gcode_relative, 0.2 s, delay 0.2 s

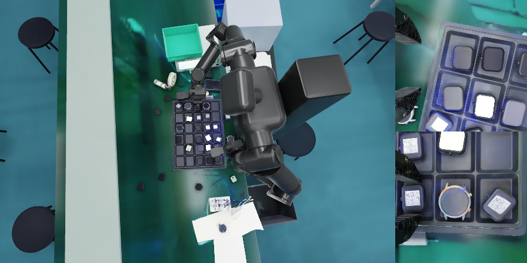R 171 -242 24, 0 0 -100, -11 -99 0, 48. L 29 111 62, -1 0 -100, 10 -100 0, 66. Camera 266 296 1483, -4 -24 -97, -99 16 1

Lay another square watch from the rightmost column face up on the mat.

T1 G91 G1 X-0.1 Y-0.7 Z0.3 A-0.1 B0.0 C0.2 S36.6
T2 G91 G1 X15.7 Y34.7 Z3.2 A0.0 B0.0 C0.0 S66.2
